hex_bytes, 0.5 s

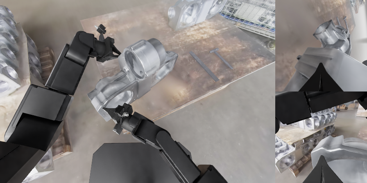R -124 443 160, -88 6 47, 48 0 88, 0. L -81 408 408, 70 64 30, 70 -69 -18, 0. Base. Camera 595, 0 88 48, 100 0 0

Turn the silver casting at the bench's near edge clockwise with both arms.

82C80B8B38068197EEFFF8298058108007E07F2FFF8018007FC
